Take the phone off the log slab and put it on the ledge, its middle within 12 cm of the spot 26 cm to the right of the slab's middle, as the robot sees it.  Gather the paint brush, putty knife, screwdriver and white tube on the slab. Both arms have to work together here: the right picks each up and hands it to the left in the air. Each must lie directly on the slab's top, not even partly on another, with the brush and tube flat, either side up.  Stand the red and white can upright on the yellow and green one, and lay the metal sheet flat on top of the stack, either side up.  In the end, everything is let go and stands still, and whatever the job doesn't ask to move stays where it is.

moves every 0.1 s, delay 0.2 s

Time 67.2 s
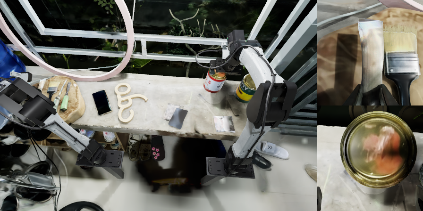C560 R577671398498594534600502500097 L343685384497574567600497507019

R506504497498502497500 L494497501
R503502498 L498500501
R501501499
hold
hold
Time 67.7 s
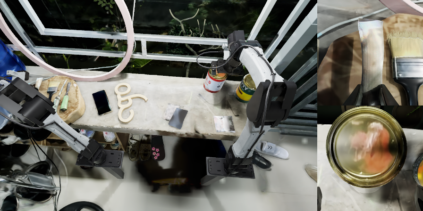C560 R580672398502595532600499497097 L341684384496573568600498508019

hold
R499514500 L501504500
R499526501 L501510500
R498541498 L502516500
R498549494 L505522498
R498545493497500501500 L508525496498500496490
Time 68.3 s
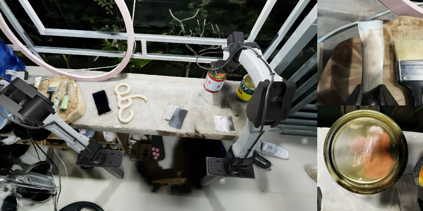C560 R580679399502594535600499497097 L339684386493572569600502508019

R499539493497500501500 L510525495498500496490
R499530495 L509522495498500496490
R498526496 L509519495498500496490
R499520500 L509519496498500496490
R499515503 L509518496498500496490
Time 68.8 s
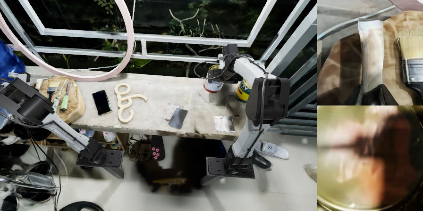C560 R580690399502594533600499497097 L339689386493572569600501508019

R499510507 L509519495498500496490
R499505511 L510519495498500496490
R499498515 L510518495498500496490
R499496516 L509518495498500496490
R499497511 L509516496498500497490
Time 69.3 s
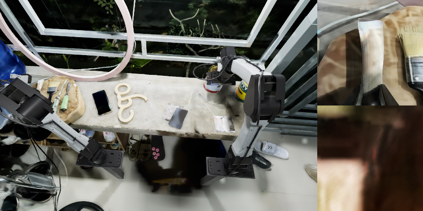C560 R580694402502595531600499497097 L339691385494572569600501508019

R500498507 L509514496498500497490
R500497506 L510513495498500496490
R500497506 L509512495498500496490
R500497506 L509512496498500496490
R500497506 L509512496498500497490
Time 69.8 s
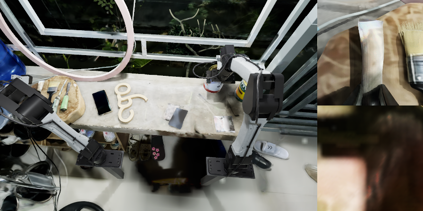C560 R579694402501595530600499497098 L339692385494572569600501508019

R500498506 L508510496499500497490
R500498505 L505505498
R500498505 L505505498
R500498504 L505505498
R500498504 L505505498
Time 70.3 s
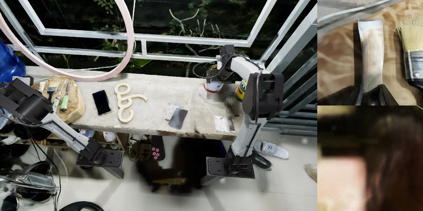C560 R579694402501595530600500497098 L340694385495572569600499508019

R500498503 L505505498
R500498502 L505505498
R500498502501499500482 L505505498498500499518
R500498502501499500482 L504505498498500499518
R500498501501499500482 L503504498498500499512
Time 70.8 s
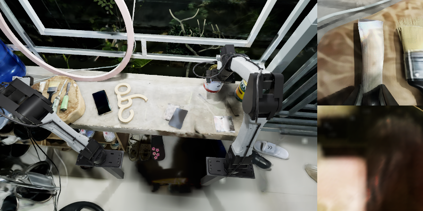C560 R580694403501595531600500497098 L341694385495572569600499508030

R500498501
R500498501
R500498501
R500498501
R500498501
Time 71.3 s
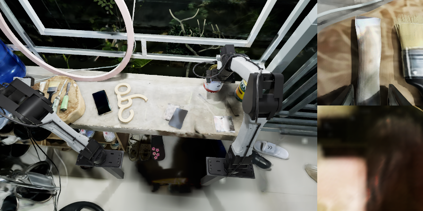C560 R580694403501595531600500497098 L341695385496572569600498508036

R500498501
R500498501
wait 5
R499489500 L499494498
R500480500 L499488497
R500469500 L499481496
R499458499 L499474495
R499447501504501500490 L497461494502500504500
R498437504507501500490 L494448494504501505500
R499431503509501500490 L494430490504501507500
